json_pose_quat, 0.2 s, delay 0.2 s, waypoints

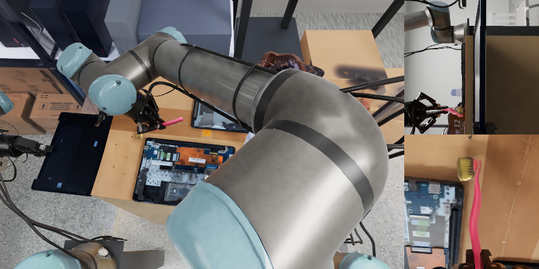R 405 136 81, -4 -45 -89, 100 -2 -4, 9. L 362 522 -26, -9 -100 0, -1 0 -100, 7. Camera 68 1 762, 41 1 -91, 1 -100 -1
{"right": {"position": [0.405, 0.136, 0.081], "rotation": [0.150, 0.691, 0.684, -0.178], "gripper": 0.009}, "left": {"position": [0.362, 0.522, -0.026], "rotation": [0.035, -0.030, -0.707, 0.706], "gripper": 0.007}}

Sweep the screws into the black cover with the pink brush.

{"right": {"position": [0.411, 0.169, 0.071], "rotation": [0.159, 0.688, 0.683, -0.187], "gripper": 0.000}, "left": {"position": [0.362, 0.521, -0.026], "rotation": [0.036, -0.030, -0.706, 0.706], "gripper": 0.000}}
